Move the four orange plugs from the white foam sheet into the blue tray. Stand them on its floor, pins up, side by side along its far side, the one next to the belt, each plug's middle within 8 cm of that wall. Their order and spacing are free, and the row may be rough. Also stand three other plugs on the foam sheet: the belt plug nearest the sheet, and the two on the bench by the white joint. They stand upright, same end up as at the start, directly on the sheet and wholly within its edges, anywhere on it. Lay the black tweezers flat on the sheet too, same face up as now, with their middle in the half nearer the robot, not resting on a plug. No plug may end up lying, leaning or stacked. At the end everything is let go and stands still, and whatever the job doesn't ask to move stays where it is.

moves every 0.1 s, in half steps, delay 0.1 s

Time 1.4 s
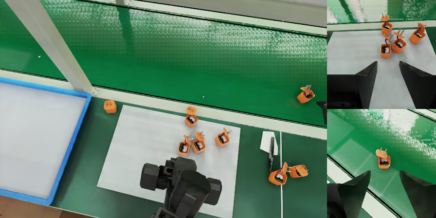C567 R626650323475579555591500541055 L513649274515571569598500479042

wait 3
R494514508 L499514514500504500500
R491528518 L501526526500510500500
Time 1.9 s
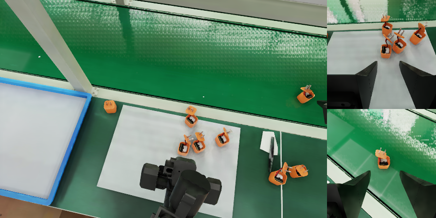C567 R626650323475579556591500541055 L513650274515571569598500479042

R483550533 L508550544500514500500
R480564543 L513564557500514502500
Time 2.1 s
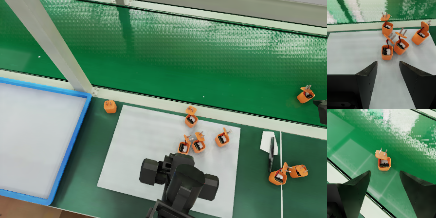C567 R625654325475579556591500541055 L513654278518571568597500475042

R484554539 L512554551500508500500
R489540529 L512538540
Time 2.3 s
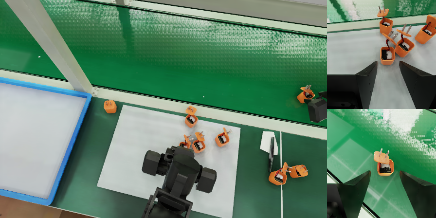C567 R623660329475579555591500541055 L514660283520571567596500471042

R493524518 L509522526
R495516512 L507514518
